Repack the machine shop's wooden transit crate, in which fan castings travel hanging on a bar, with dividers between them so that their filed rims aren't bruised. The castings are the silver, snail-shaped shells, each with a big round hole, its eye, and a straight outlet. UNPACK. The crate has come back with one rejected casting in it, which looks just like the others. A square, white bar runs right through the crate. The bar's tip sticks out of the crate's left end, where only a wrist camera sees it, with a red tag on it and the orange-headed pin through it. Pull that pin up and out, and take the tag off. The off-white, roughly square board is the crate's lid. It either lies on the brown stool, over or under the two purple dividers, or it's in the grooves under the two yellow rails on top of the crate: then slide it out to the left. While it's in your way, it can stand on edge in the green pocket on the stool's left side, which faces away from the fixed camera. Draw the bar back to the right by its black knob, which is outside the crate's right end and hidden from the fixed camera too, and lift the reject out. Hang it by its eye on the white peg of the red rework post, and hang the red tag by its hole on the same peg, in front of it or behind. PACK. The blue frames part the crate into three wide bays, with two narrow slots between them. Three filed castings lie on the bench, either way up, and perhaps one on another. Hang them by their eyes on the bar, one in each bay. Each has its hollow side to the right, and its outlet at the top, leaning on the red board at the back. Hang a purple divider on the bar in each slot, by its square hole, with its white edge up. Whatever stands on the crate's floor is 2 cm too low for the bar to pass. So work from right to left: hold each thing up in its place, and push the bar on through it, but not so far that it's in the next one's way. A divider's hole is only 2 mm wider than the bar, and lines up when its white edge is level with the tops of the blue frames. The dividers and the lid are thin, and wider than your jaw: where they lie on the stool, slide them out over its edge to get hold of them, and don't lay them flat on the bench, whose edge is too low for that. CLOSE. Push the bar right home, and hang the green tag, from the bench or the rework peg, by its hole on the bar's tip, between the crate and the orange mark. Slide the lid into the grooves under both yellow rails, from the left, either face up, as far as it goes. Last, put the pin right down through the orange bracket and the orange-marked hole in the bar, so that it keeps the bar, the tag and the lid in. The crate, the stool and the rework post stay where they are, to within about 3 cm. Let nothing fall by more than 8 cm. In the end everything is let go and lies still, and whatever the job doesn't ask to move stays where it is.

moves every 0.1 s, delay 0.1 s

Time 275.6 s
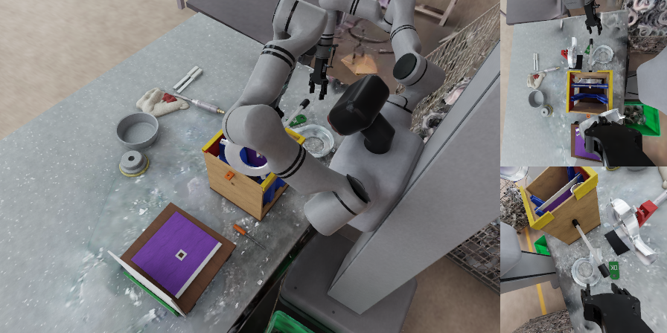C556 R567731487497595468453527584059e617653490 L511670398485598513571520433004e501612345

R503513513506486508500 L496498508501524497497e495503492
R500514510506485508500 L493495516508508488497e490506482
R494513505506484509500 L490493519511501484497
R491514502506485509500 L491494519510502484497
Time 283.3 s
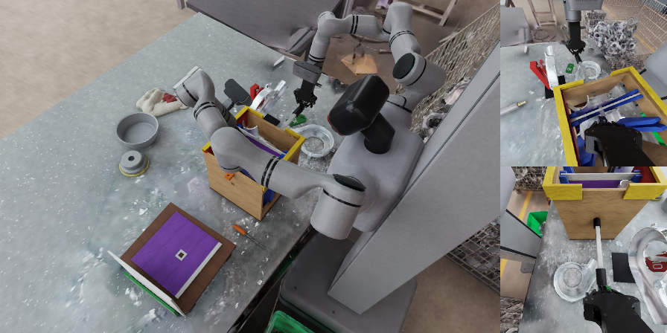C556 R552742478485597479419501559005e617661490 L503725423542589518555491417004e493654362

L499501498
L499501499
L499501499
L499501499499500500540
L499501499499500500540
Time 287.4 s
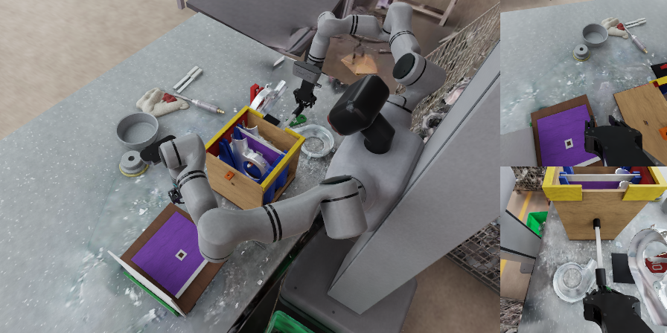C556 R552742477485597479419500559005e617661490 L455726373485597520578499563043e489647308

L496504491500495501500
L496503492500496501500
L496503491499496501500
L496503492499495501500
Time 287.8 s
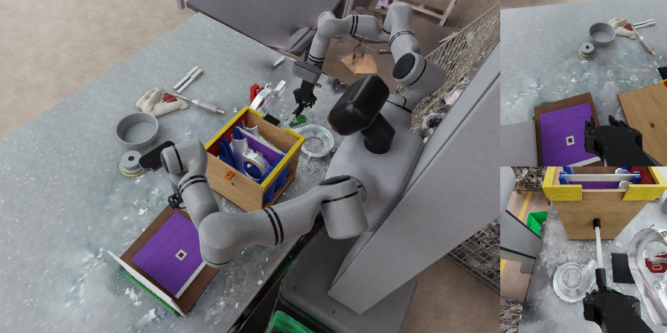C556 R552742477485597479419500559005e617661490 L454728371483597520574499567043e490647307

L497503492500496501500
L497501494
L498500496
L498499499
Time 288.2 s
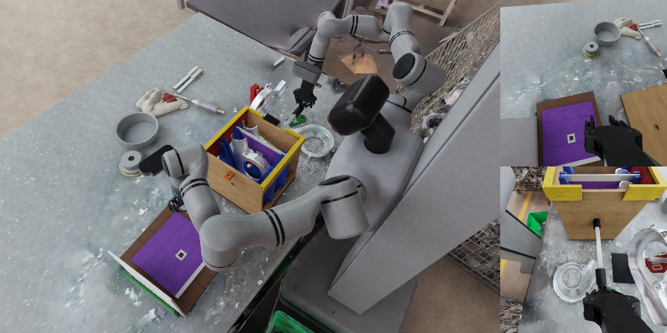C556 R552742477485597479419500559005e617661490 L453728369482597519572499569043e490647306

L498499498
L498499498
L498499498
L498499498
L498499498
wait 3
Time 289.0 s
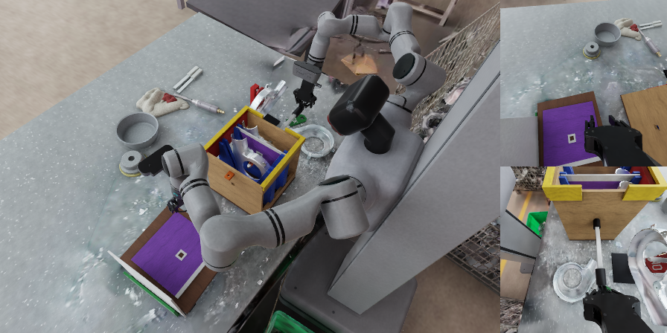C556 R552742477485597479419500559005e617661490 L453728369482596519572500569043e490648306

hold
L487508496500497501500
L475515492501495502500
L478516492501496501500
L479516493501497501500
L475518492501496501500
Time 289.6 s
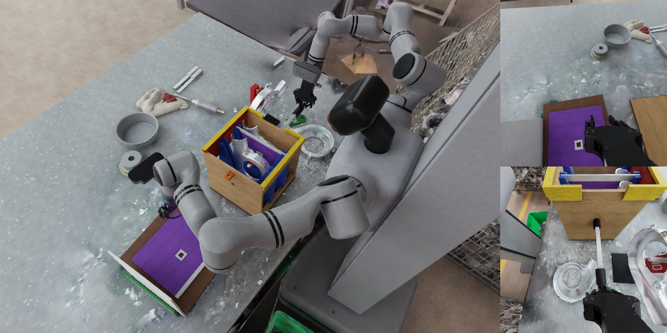C556 R552742477485597479419500559005e617661490 L443733366478596519568501573043e490651306

L479516492501496501500
L479516493502496501500
L475518493502496501500
L479516493501496501500
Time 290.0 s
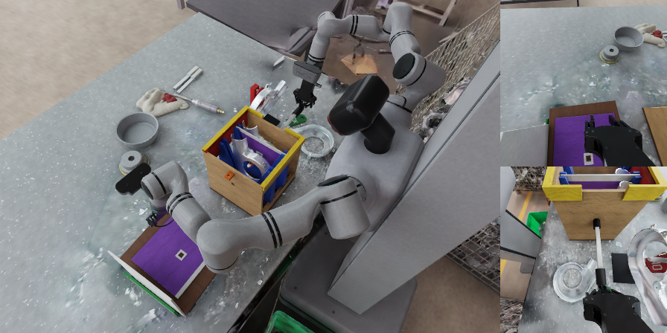C556 R552742477485597479419500559005e617661490 L432741361475595519562501578043e489656308

L480515495501496501500
L474516494502496502500
L479515494502497501500
L492516500
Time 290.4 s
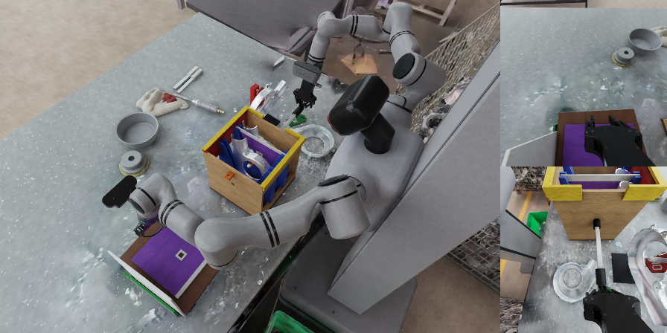C556 R552742477485597479419500559005e617661490 L423746357472594519559501581043e489660311

L499518505
L503517503
L504514499
L504510498
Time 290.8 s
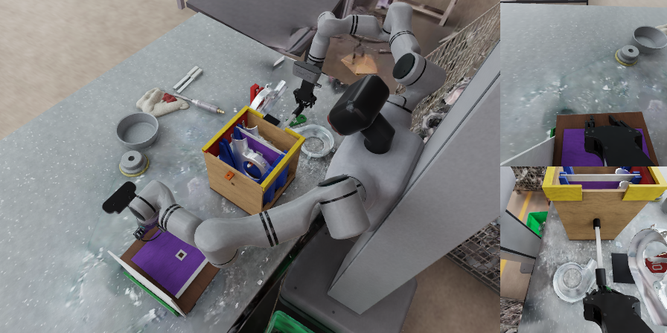C556 R552742477485597479419500559005e617661490 L423751358472594520559500581043e489664312

L505508498
L505505498
L505503498
L507501495
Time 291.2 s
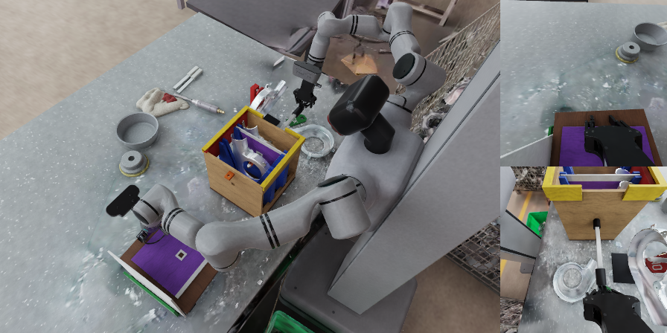C556 R552742477485597479419500559005e617661490 L425753357472594521559500581043e490665310

L509501493
L511502491e506503486
L513502489e507504485
L518503486499498500500
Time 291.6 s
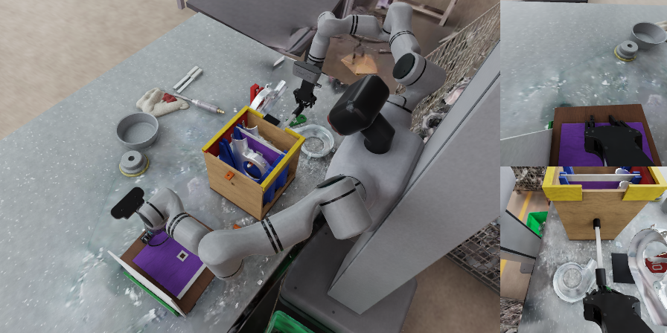C556 R552742477485597479419500559005e617661490 L429753355472594521559500581043e492665305

L520502484
L512502489
L510502489499498499500
L513501489
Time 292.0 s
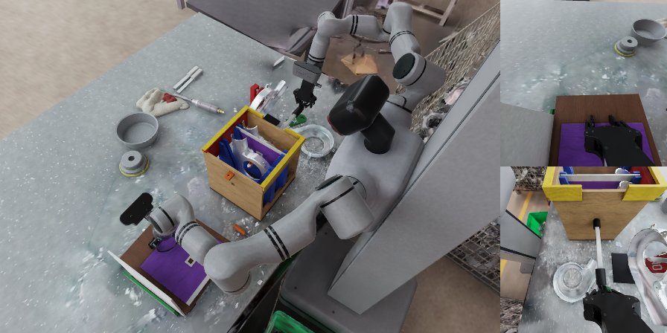C556 R552742477485597479419500559005e617661490 L435754351471594520556500583043e495664299

L514501488
L508502492
L506501494
L508501495
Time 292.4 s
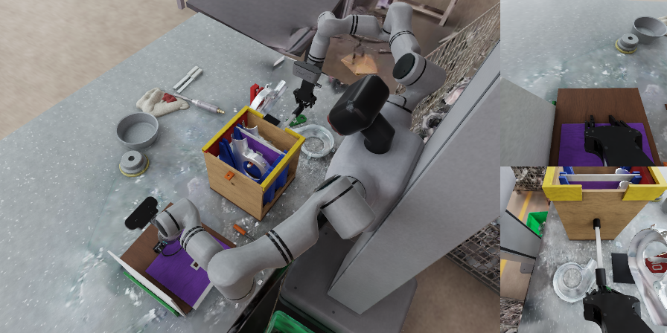C556 R552742477485597479419500559005e617661490 L438754348471594519556500583043e497663295

L508501494
L507501495
L506501495
L506501495
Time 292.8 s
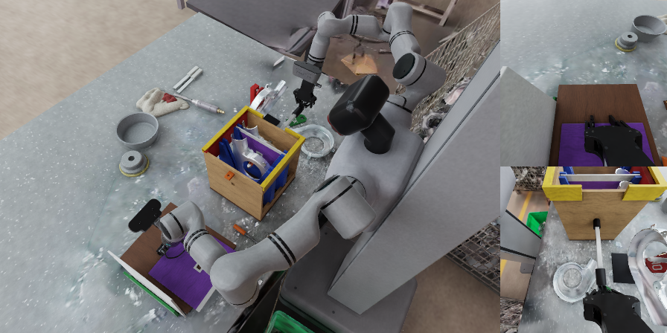C556 R552742477485597479419500559005e617661490 L441754347471594519556500583043e498662293

L506501496
L504501497
L502501499
hold
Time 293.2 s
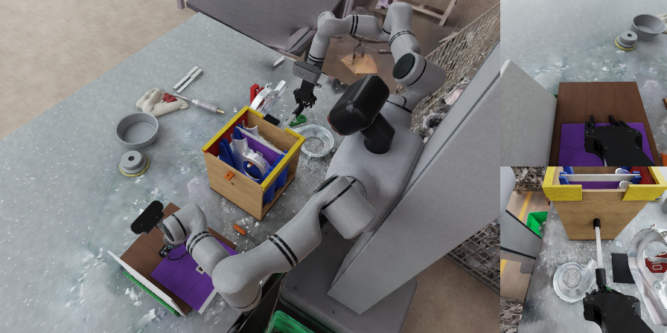C556 R552742477485597479419500559005e617661490 L442754346471594519556500583043e499661292

hold
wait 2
L497487502502498499487
L493474504505498499487
L493471502511496499491
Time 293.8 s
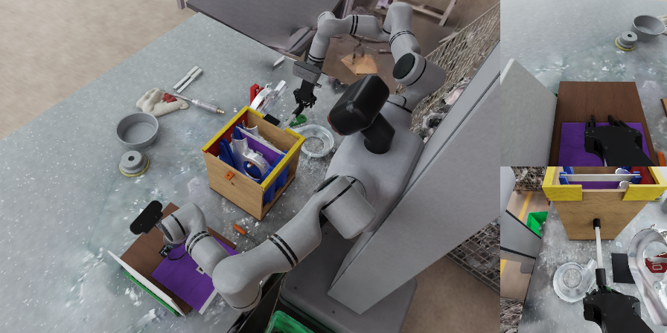C556 R552742477485597479419500559005e617661490 L441749346472594522555497583033e500660290

L500477496516494497500
L505484490517492496500
L504484491518492496500
L506485491518492496500
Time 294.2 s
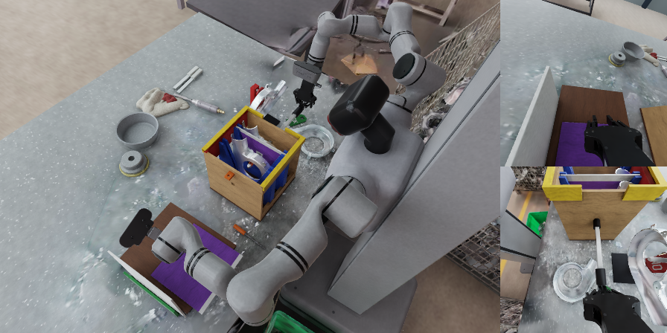C556 R552742477485597479419500559005e617661490 L442740345474587541548475584031e507659283

L507486491518491495500
L509488491517492495500
L509489491517492496500
L512491489518491496500
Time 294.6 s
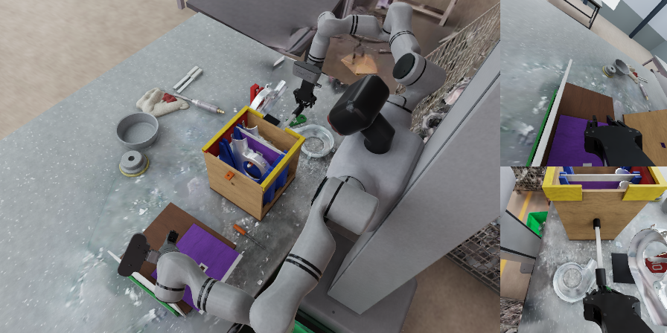C556 R552742477485597479419500559005e617661490 L445734342473576559537452580031e517663277

L514493487518491496500
L518495484518491496500
L521496482518491496500
L525500479517490497500
